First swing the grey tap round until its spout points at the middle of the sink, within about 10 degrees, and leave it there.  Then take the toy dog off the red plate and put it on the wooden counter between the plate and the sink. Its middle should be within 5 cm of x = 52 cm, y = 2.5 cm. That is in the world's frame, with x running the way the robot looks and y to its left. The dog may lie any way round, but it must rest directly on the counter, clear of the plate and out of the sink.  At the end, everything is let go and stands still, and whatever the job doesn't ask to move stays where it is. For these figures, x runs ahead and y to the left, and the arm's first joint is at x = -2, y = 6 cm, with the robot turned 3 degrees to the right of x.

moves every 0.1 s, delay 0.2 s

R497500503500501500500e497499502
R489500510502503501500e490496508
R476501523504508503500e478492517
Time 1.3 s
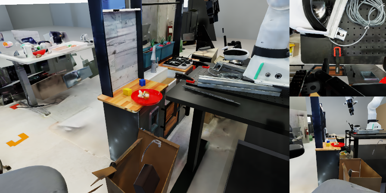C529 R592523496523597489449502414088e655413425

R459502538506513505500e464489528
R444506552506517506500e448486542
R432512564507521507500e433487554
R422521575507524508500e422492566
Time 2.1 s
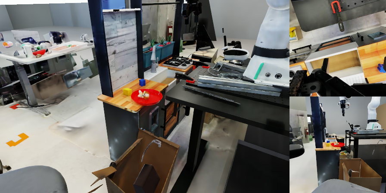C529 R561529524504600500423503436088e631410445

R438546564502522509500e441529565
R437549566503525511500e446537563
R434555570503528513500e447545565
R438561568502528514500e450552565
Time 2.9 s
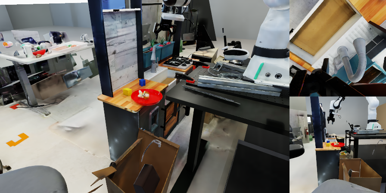C529 R529558558486598510403488478088e600427478

R482514520500508505500e491520517
R488503512500505504500
R491497507500503503500
R493495504499502503500
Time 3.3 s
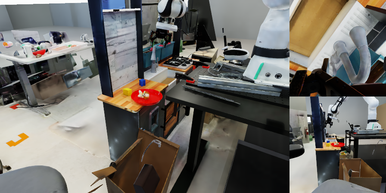C529 R523569566482597513402483489088e594437486

R495497503499502502500
R496498503
R497498502
R497498502
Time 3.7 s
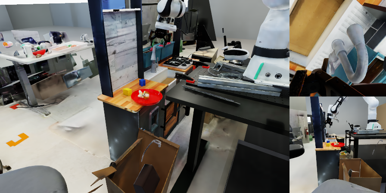C529 R521568566481597513402482490088e594437487

R497498502
R497498502
R497498502
R497499502
R498500501
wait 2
R499502499
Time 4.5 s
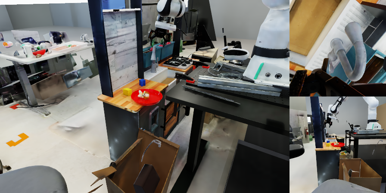C529 R521567567480597513402481491088e594437487

hold
hold
hold
hold
hold
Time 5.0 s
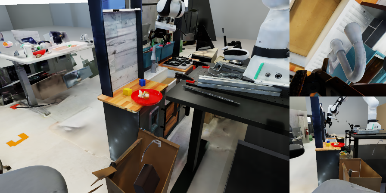C529 R520568567479597513402480491088e594438487

hold
R502510498
R503520497
R504530497
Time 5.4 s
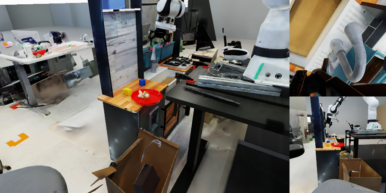C529 R521568567480597512402481492088e594438488

R505535498
R513530499
R520522500
R529511501503500502500
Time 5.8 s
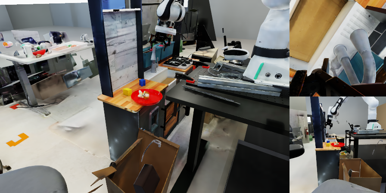C529 R522576565481598511402482493088e593441490

R534502501503499502500
R528498500503499501500
R528495500
R526493501
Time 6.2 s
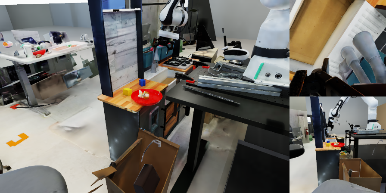C529 R528581566480597511402480494088e595443493

R524492501502498500500
R521492500
R519492500502498501500
R516492499502498501500
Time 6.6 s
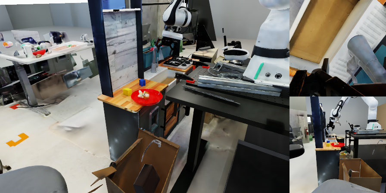C529 R534582568480597511402481495088e597442494

R515492499503498500500
R515492500503498500500
R515492500503498500500
R515492500503498500500
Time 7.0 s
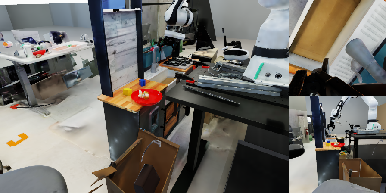C529 R537582570480597511402480495088e600441495

R513492499503498500500
R510492497503498500500
R508492496503498500500
R507493495502498500500
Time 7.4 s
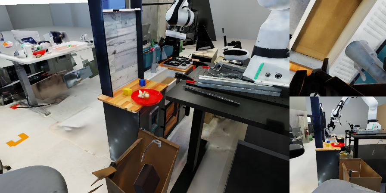C529 R539582571480597511402480495088e600441495

R506493495502498500500
R506493495502498500500
R506493495502498500500
R506493495502498500500
R506493495502498500500
R506493496502498500500
R504494497
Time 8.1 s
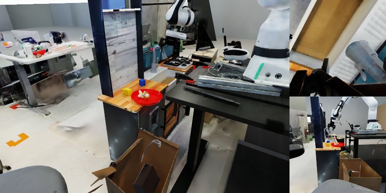C529 R540581571480597511402481494088e601441495

R503496498
R501498499
hold
hold
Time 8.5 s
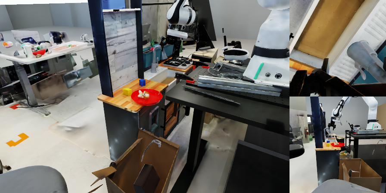C529 R541580570480597512402481493088e601439494

hold
hold
hold
hold
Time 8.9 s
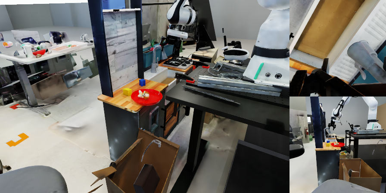C529 R541580570480597512402481493088e602439494

R499498486
R499496471
R500495471
R498494463500502499500
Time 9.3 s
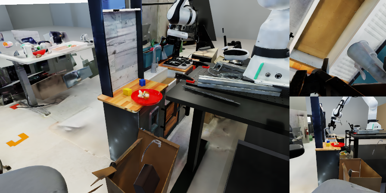C529 R541580569480597512402480492088e602438493

R497493459499504499500
R495494452499505498500
R497495464499504498500
R495497464499505498500
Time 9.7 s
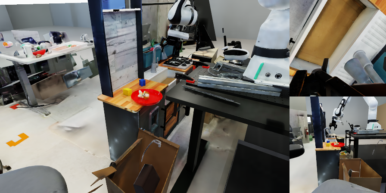C529 R540579558479597512402480492088e601435489

R494499464499506497500
R492501460499507497500
R493501470499506497500
R489503469499506497500
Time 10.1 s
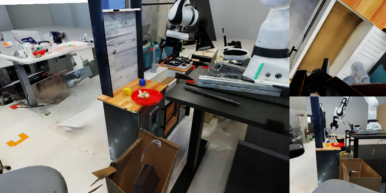C529 R538580545482598510402482496088e598432483

R487505469499507497500
R484508465499507497500
R488506474500506498500
R486507472500506498500
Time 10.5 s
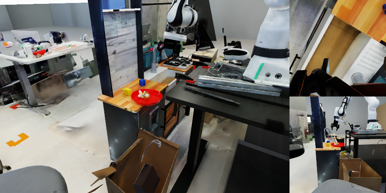C529 R535581536484598509401484500088e595431479

R485509471499506498500
R482512467499507497500
R485510476499505498500
R484512474499506497500
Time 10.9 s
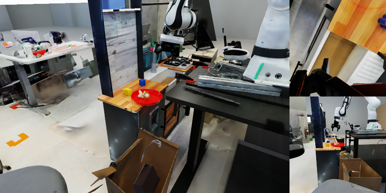C529 R530583524487599508401486504088e590431473

R483515473499506497500
R481518468499507496500
R484516476499506497500
R483516474499506497500
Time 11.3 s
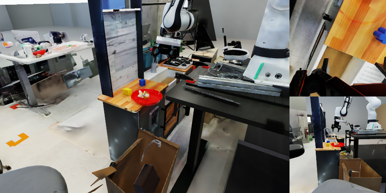C529 R526585514488599507401488508088e586431469

R481516474499506497500
R478518470499507496500
R481515478499505497500
R479517476499505496500
